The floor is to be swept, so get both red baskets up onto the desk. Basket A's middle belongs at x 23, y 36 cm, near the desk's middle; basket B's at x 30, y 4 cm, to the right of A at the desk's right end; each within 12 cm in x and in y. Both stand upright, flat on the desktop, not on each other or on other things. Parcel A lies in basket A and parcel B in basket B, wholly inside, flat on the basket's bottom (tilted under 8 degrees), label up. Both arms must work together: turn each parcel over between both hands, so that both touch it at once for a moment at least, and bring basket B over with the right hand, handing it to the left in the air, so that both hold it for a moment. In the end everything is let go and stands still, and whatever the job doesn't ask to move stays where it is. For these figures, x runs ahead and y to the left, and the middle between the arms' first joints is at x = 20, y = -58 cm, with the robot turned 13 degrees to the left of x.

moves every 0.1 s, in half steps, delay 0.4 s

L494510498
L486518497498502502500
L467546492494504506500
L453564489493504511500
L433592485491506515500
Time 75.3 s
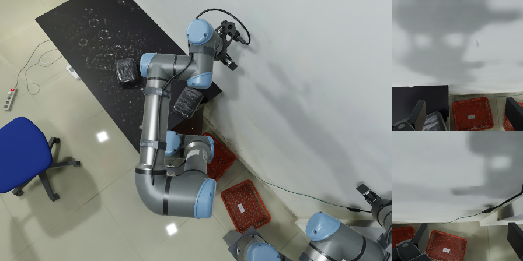C570 R648709262537587533564503423088 L532708401537587533563502423087

L422606482489508515500
L414618480487508517500
L414618480487508517500
L414618480487508519500
L412618480487508517500
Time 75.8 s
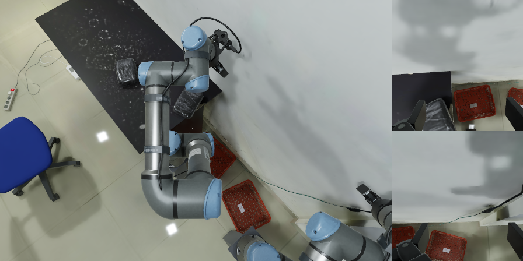C570 R648709262537587533564503423088 L524719400533590529561503421087

L412620480487508517500
L412618480489508517500
L414618480489510517500
L414618480489508517500
L414618480487508517500
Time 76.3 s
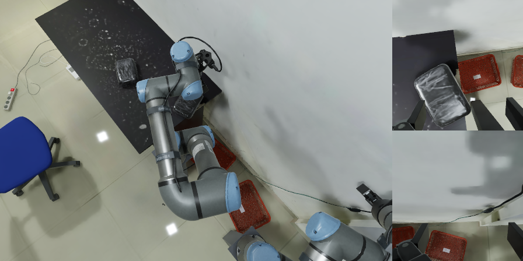C570 R648709262537587533564503423088 L502749395521596516555502416087

L414618480487508517500
L425602483489508515500
L437588485491506513500
L459558491493504509500
L471540492494502506500
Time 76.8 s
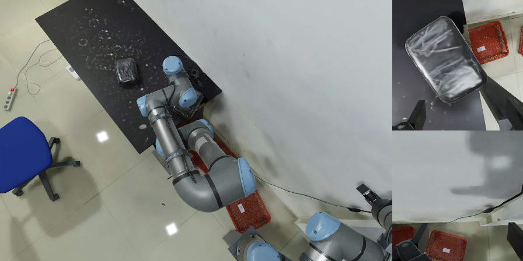C570 R648709262537587533564503423088 L483776390508599506549502413087

L488516497
L494508498
hold
hold
hold
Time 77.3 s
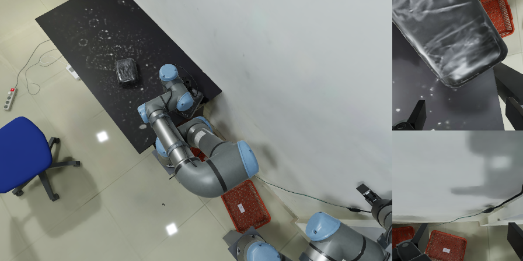C570 R648709262537587533564503423088 L471791388500600500546500411087

hold
L500514500
L500526500
L500558498
L498576498
L498588498
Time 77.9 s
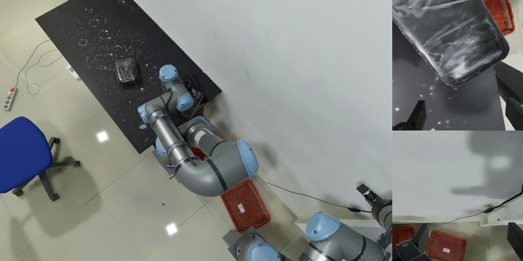C570 R648709262537587533564503423088 L471792388500600500546500411087

L500582498
L508560503
L519542507
L529518506500494498500
L534510500500488498500
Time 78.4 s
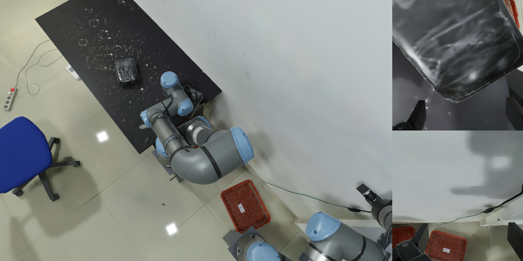C570 R648709262537587533564503423088 L471804388499600500546500411087

L544500493500472500500
L553500486500462500500
L557500484500454500500
L559500484500454500500
L559500488500454500500
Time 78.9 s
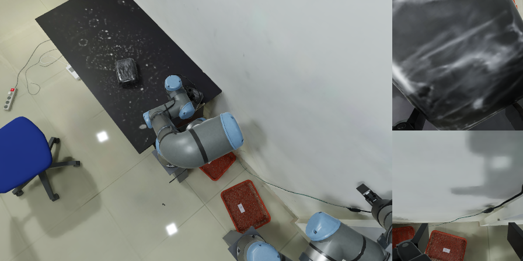C570 R648709262537587533564503423088 L476813389500600500550500414087

L560500492500454500500
L558500498500454500500
L560500502500454500500
L561500506500454500500
L561500508500454500500
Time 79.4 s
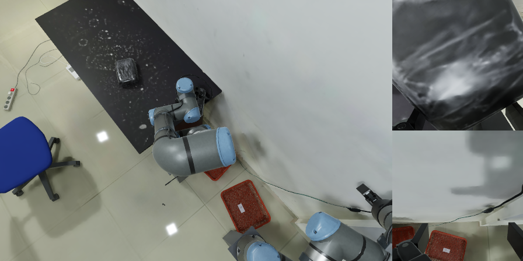C570 R648709262537587533564503423088 L489813385500600500577500436087

L561500512500454500500
L559498516500454500500
L556498520500456500500
L552498520500458500500
L548500521500462500500
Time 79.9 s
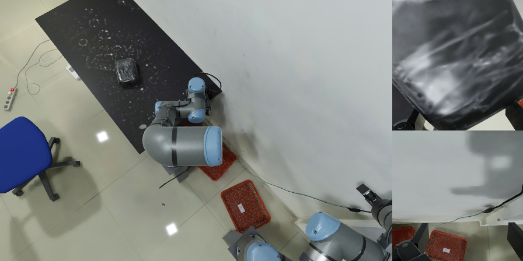C570 R648709262537587533564503423088 L502813386500600500595500468087

L544500521500466500500
L533500518500474500500
L525500514500478500500
L513500507502488500500
L506500504
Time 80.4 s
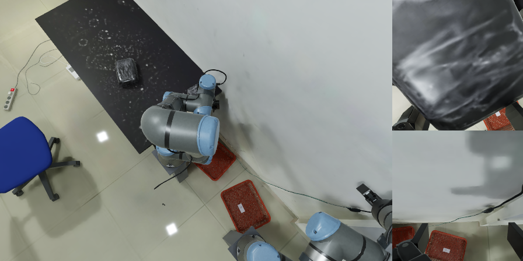C570 R648709262537587533564503423088 L514813390500600500600500501087

hold
hold
hold
L500486498
L500474496
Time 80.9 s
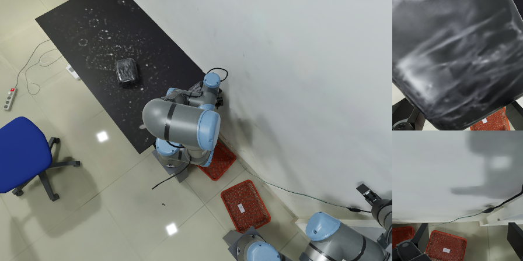C570 R648709262537587533564503423088 L519813392500600500599500513087

L502440494
L503416492
L499390492500502500500
L493386490
L470406506500514500500
L451432520502522500500
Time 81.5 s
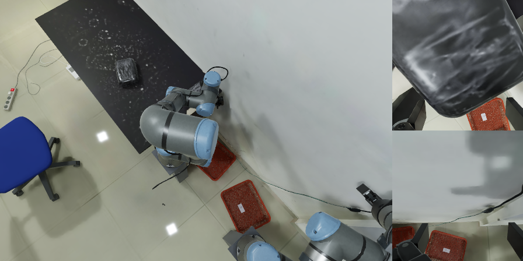C570 R648709262537587533564503423088 L519806391500600500599500513087

L417468544500538500500
L396486558500546500500
L373502569500556500500
L369506572500558500500
L367506574500560500500
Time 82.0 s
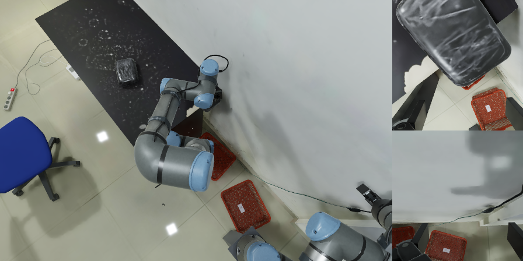C570 R648709262537587533564503423088 L514787391500600500600500506087

L367506576500558500500
L365506576500558500500
L365506574500558500500
L367506574500560500500
L367506574502560500500
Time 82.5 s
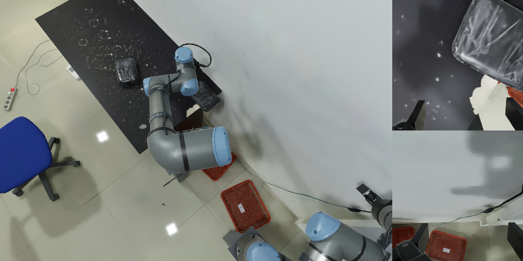C570 R648709262537587533564503423088 L485786407500600500592500460087

L365508576500560500500
L365508574500558500500
L365506574500558500500
L365506572500558498500
L365506574500560498500
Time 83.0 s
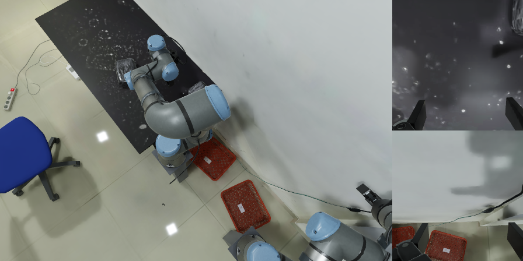C570 R648709262537587533564503423088 L454788424500600500563500423087

L365508574500560500500
L367508574500560500500
L365508572500558500500
L365508572500558500500
L367508572500558500500
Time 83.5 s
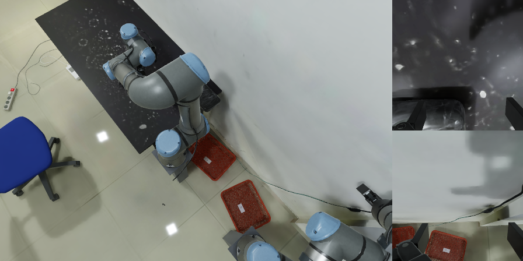C570 R648709262537587533564503423088 L427789439500600500526499403087

L384508563500552500500
L400508553500544500500
L430506535500530500500
L452504526500520500500
L479502510500508500500
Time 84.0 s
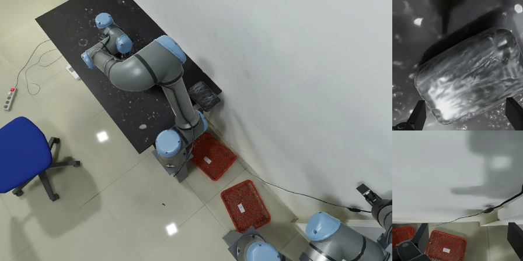C570 R648709262537587533564503423088 L394791458500600500475500403087

L490502503
hold
hold
hold
hold
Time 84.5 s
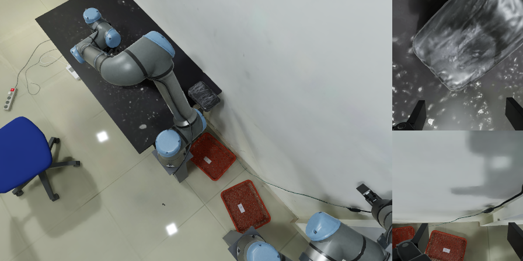C570 R648709262537587533564503423088 L381792465500600500457500410087

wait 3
L498512504
L496526506
L497556510500502500500
L497576510
L499586508
L500582506500502498500
L510562499
L520546493
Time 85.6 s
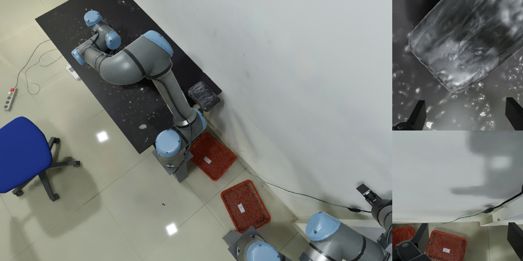C570 R648709262537587533564503423088 L380796465500600500457500410087

L536522477500498500500
L548510466500494500500
L561498451500490500500
L566496445500488500500
L572496439500486500500
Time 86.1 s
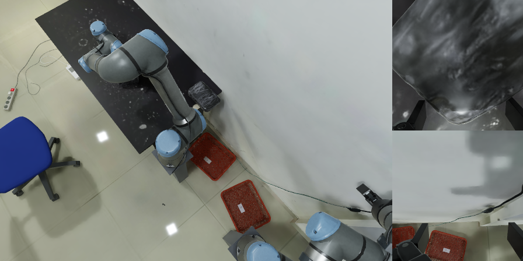C570 R648709262537587533564503423088 L382813465500600500456500410087

L570496441500484502500
L570496439500484502500
L570498439500486500500
L570498439500486500500
L570498441500486500500
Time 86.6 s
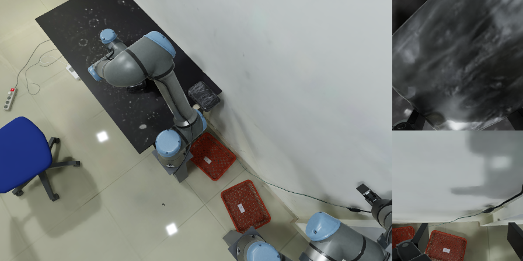C570 R648709262537587533564503423088 L394814454501600500463500407087

L570496439500484502500
L570496439500486500500
L570498439500486500500
L570498439500486500500
L570498439502484500500
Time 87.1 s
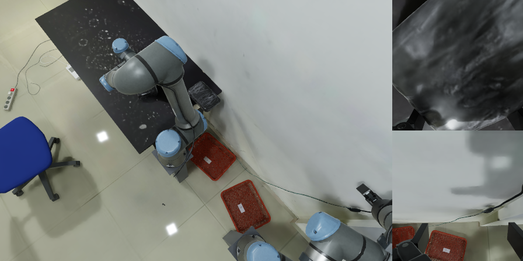C570 R648709262537587533564503423088 L411813439500600500475500403087

L570498439502486500500
L570498439500486500500
L570498439500486500500
L570498439500484500500
L570498439500486500500
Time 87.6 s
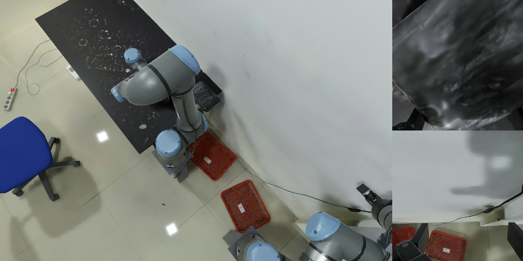C570 R648709262537587533564503423088 L427813424500600500487500401087

L568498441500486502500
L568498441500486502500
L562500445500488500500
L558500450500488500500
L553500454500490500500
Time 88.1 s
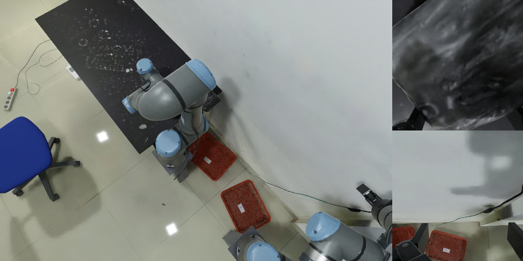C570 R648709262537587533564503423088 L443813410500600500499500400087

L551500456500490500500
L547498458500492500500
L545500461500490500500
L540498467500492500500
L532500472500494500500
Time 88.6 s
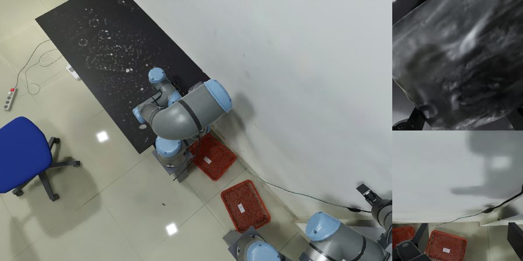C570 R648709262537587533564503423088 L455813399500600500508500400087

L517500485
L508500493
hold
hold
hold
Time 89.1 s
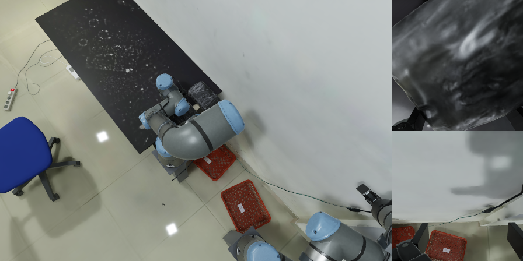C570 R648709262537587533564503423088 L465813391500600500514500401087

hold
L498486502
L496474502
L490438505
L486412503
L492390505
L502392504502498500500
L540416499502494502500
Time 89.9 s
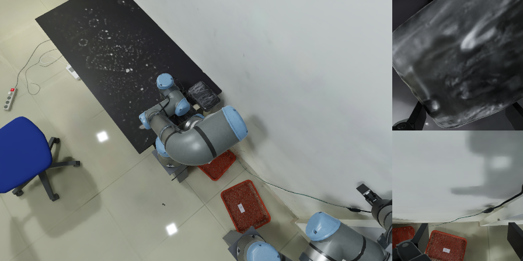C570 R648709262537587533564503423088 L465810390500600500515500401087

L570438495504490502500
L615468488504488502500
L633476488506484502500
L653486483506484504500
L653486483506482504500
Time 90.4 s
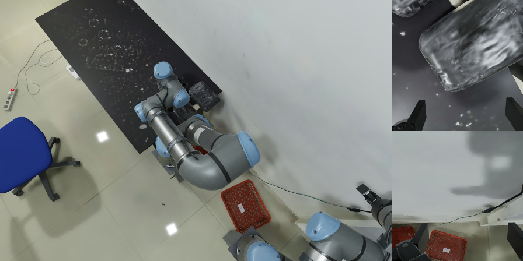C570 R648709262537587533564503423088 L468789390500600501517501401087

L652494469506482504500
L647500457506480504500
L638512434506480504500
L629520420508478503500
L609534400508478503500
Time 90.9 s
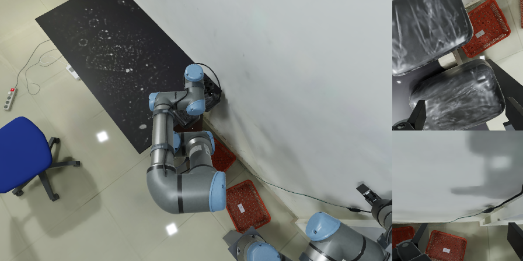C570 R648709262537587533564503423088 L499784386497600505529506404087

L596542389508478505500
L577552376506478506500
L569558373506478506500
L561570375506480504500
L559578377508480503500
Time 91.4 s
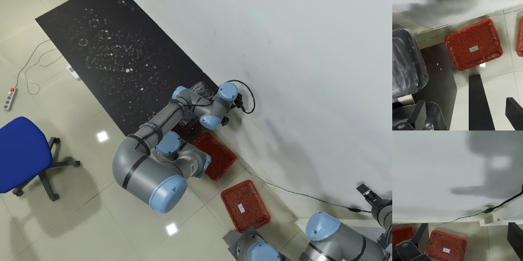C570 R648709262537587533564503423088 L529788369493599510545512411087

L556592386506482504500
L554598392506482504500
L551612406506484504500
L548618412506484504500
L541632431504486504500
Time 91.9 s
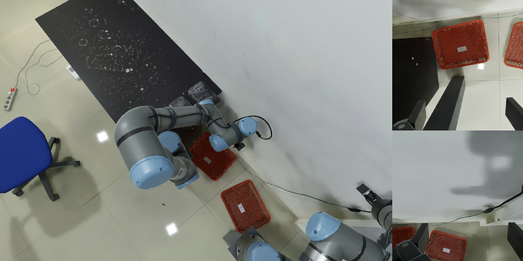C570 R648709262537587533564503423088 L543801344488598514557518420087

L540638443504488502500
L531648462504490502500
L528650470504492502500
L519654489502494502500
L518656497
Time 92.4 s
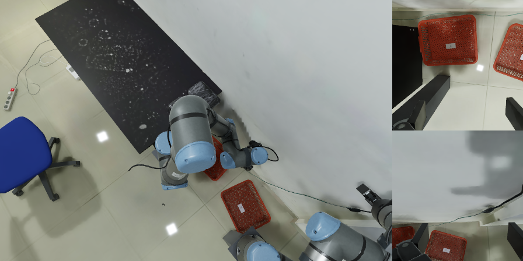C570 R648709262537587533564503423088 L556829321483597517567524430087

L511656511500498502500
L507656518
L504656524
L502656526
L504656528
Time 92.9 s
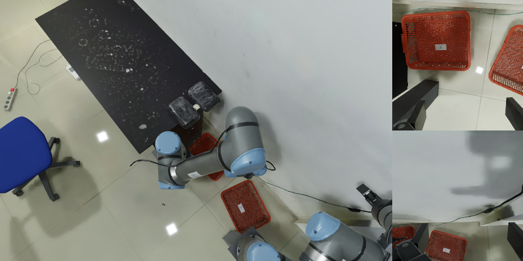C570 R648709262537587533564503423088 L561864317482597518570525433087

L502654528
L504656526
L502654526
L502656528
L502654528
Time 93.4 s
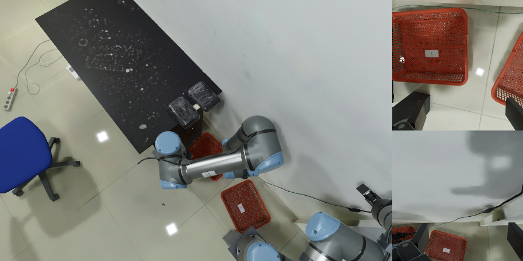C570 R648709262537587533564503423088 L563899322481597518570526434087

L502638524
L501618520
L499580514
L499554510
L496524504
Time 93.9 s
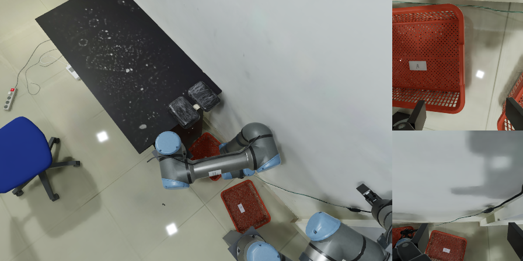C570 R648709262537587533564503423088 L564931327481597518570526434087

L498512502
hold
hold
hold
hold
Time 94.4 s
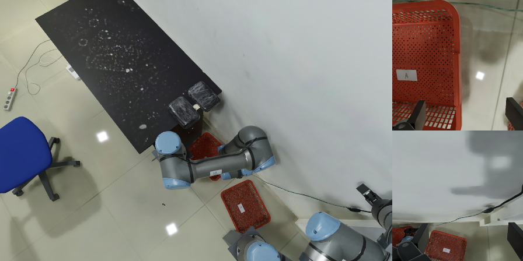C570 R648709262537587533564503423088 L564949330481597518570526434087

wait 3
L496510504500498500460
L494520506500498500460
L489542513500498500460
L485556515500500498473
L481568517500500498488
L483568517
L485570515
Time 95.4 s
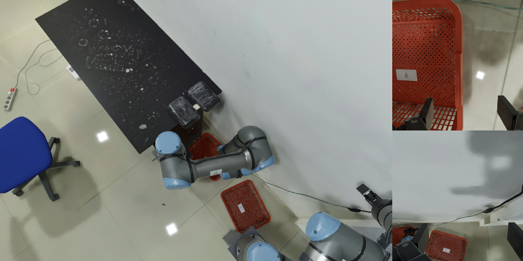C570 R648709262537587533564503423088 L564951331481597518571526434072

L487568515
L491554509
L492538507
L496518502
L498508502
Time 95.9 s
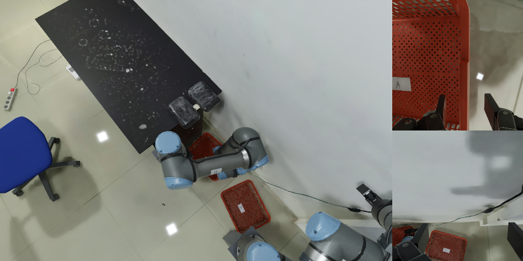C570 R648709262537587533564503423088 L560967335481597517571525434046

hold
hold
hold
hold
R500500500500500500460 L500500500500500500460
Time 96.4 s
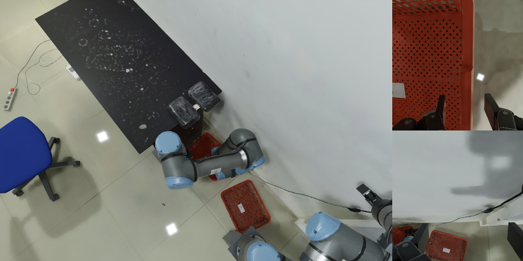C570 R648709262537587533564503423088 L558973336481597517571525434046

R500500500500500500460 L500500500500500500460
R500500500500500500460 L500500500500500500460
R500500500500500500477 L500500500500500500468
R500500500500500500493 L500502500500500500483
L500502500500500500485
L500488498500500500485
L502476496500500502485
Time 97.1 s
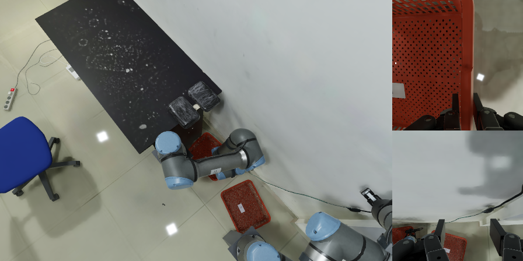C570 R648709262537587533564503423050 L558973336481597517571525434015

L505440490
L513414487
L515376481
L518358477
L522344470
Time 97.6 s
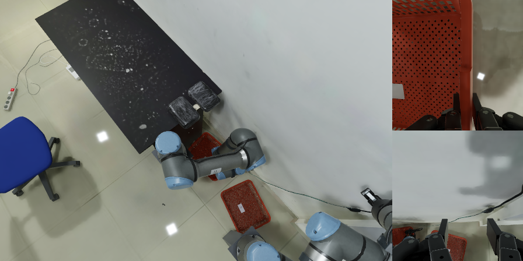C570 R648709262537587533564503423047 L558971336481597517571526434014

L524344466500504498490
L529348460500506498490
L531348456500508498490
L535350451500510500490
L532350449500510500490
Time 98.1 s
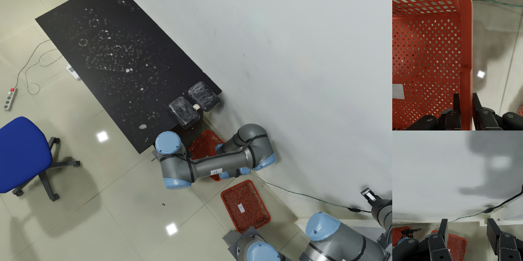C570 R648709262537587533564503423047 L561942331480596517571526434014

L534350447500510500490
L534350449500510498490
L533348451500510498490
L531348454500510498490
L525346460500508500490
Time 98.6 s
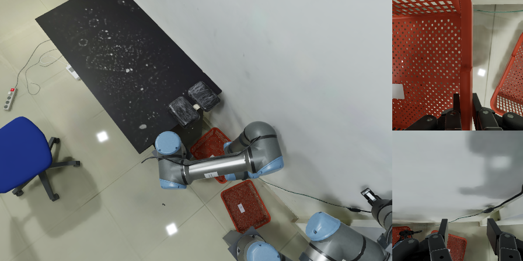C570 R648709262537587533564503423047 L567911322481596519566526430014

L522344466500508500490
L514342475
L513340481
L507340489
L506340494500502498490
